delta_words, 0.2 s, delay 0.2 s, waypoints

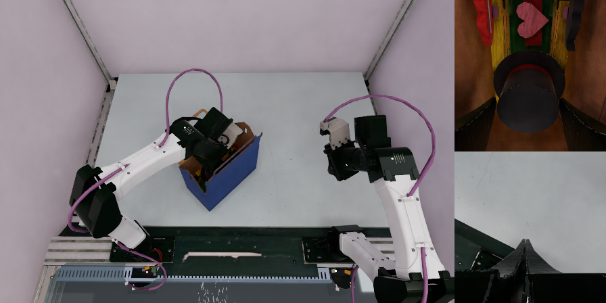R 278 734 352, -28 83 48, 87 1 48, 0. L -63 797 401, 29 92 28, 70 0 -72, 70. Camera 941, -2 87 49, 100 3 0

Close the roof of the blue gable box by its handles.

R left 80 tipaway 11 ccw 5 tipleft 9 L up 50 tipright 1 close 1
